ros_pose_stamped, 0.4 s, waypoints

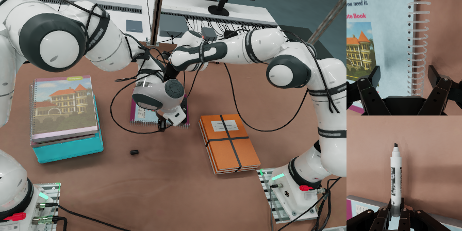R 559 -6 24, -2 32 -95, -9 -94 -32, 16. L 342 19 24, 30 -4 -95, -95 11 -30, 79. Camera -251 201 865, 58 -23 -78, -14 -97 18
right_pose: {position: {x: 0.5593, y: -0.0057, z: 0.0239}, orientation: {x: -0.986, y: 0.045, z: 0.017, w: 0.161}}
right_gripper: {position: 0.0163}
left_pose: {position: {x: 0.3423, y: 0.0189, z: 0.0238}, orientation: {x: -0.657, y: 0.738, z: -0.115, w: 0.102}}
left_gripper: {position: 0.0788}

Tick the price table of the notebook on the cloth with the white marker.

right_pose: {position: {x: 0.5575, y: -0.0080, z: 0.0258}, orientation: {x: -0.986, y: 0.051, z: 0.019, w: 0.158}}
right_gripper: {position: 0.0000}
left_pose: {position: {x: 0.3421, y: 0.0208, z: 0.0258}, orientation: {x: -0.657, y: 0.738, z: -0.115, w: 0.103}}
left_gripper: {position: 0.0782}
